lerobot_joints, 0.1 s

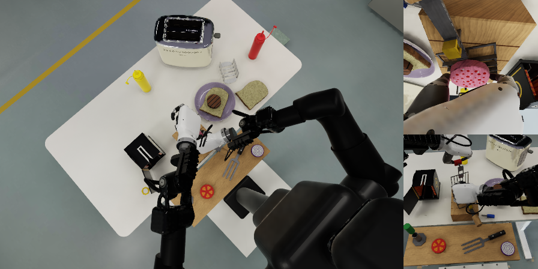R joints 100 -10 -38 81 -136 -16 -15, 462 19 98, 56 3 -83, -7 100 -1, 63, tips -21 102 188, -19 181 202, -34 117 152, -55 123 145, -76 129 139. L joints -95 31 -6 -77 127 -14 -23, 506 34 260, 32 10 -94, 32 -95 1, 27, tips 20 132 171, 22 195 183, 30 145 130, 52 150 125, 74 154 119. Camera 347 99 953, 13 -12 -98, -71 -71 0
{"right_j1.pos": 99.6, "right_j2.pos": -10.2, "right_j3.pos": -37.6, "right_j4.pos": 81.3, "right_j5.pos": -136.2, "right_j6.pos": -15.8, "right_j7.pos": -14.9, "right_grip.pos": 67, "right_thumb_x.pos": -21.0, "right_thumb_y.pos": 102.0, "right_thumb_z.pos": 188.2, "right_index_x.pos": -19.0, "right_index_y.pos": 181.1, "right_index_z.pos": 201.5, "right_middle_x.pos": -33.9, "right_middle_y.pos": 117.4, "right_middle_z.pos": 152.0, "right_ring_x.pos": -54.9, "right_ring_y.pos": 123.1, "right_ring_z.pos": 145.1, "right_little_x.pos": -76.0, "right_little_y.pos": 129.2, "right_little_z.pos": 139.4, "left_j1.pos": -94.6, "left_j2.pos": 31.2, "left_j3.pos": -5.6, "left_j4.pos": -76.9, "left_j5.pos": 126.8, "left_j6.pos": -14.0, "left_j7.pos": -22.9, "left_grip.pos": 28, "left_thumb_x.pos": 20.4, "left_thumb_y.pos": 131.8, "left_thumb_z.pos": 171.3, "left_index_x.pos": 22.4, "left_index_y.pos": 194.5, "left_index_z.pos": 183.2, "left_middle_x.pos": 30.3, "left_middle_y.pos": 145.2, "left_middle_z.pos": 130.3, "left_ring_x.pos": 52.1, "left_ring_y.pos": 150.0, "left_ring_z.pos": 124.7, "left_little_x.pos": 73.7, "left_little_y.pos": 154.0, "left_little_z.pos": 119.2}

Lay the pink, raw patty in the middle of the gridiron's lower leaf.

{"right_j1.pos": 99.6, "right_j2.pos": -10.1, "right_j3.pos": -37.6, "right_j4.pos": 81.0, "right_j5.pos": -136.2, "right_j6.pos": -16.1, "right_j7.pos": -15.1, "right_grip.pos": 65, "right_thumb_x.pos": -21.0, "right_thumb_y.pos": 102.0, "right_thumb_z.pos": 188.2, "right_index_x.pos": -19.0, "right_index_y.pos": 181.2, "right_index_z.pos": 201.5, "right_middle_x.pos": -33.9, "right_middle_y.pos": 117.4, "right_middle_z.pos": 152.0, "right_ring_x.pos": -54.9, "right_ring_y.pos": 123.1, "right_ring_z.pos": 145.1, "right_little_x.pos": -76.0, "right_little_y.pos": 129.2, "right_little_z.pos": 139.4, "left_j1.pos": -94.6, "left_j2.pos": 31.2, "left_j3.pos": -5.6, "left_j4.pos": -76.9, "left_j5.pos": 126.8, "left_j6.pos": -14.0, "left_j7.pos": -22.9, "left_grip.pos": 0, "left_thumb_x.pos": 20.3, "left_thumb_y.pos": 131.5, "left_thumb_z.pos": 171.3, "left_index_x.pos": 22.4, "left_index_y.pos": 194.2, "left_index_z.pos": 183.2, "left_middle_x.pos": 30.3, "left_middle_y.pos": 145.2, "left_middle_z.pos": 130.3, "left_ring_x.pos": 52.1, "left_ring_y.pos": 150.0, "left_ring_z.pos": 124.7, "left_little_x.pos": 73.6, "left_little_y.pos": 154.0, "left_little_z.pos": 119.2}
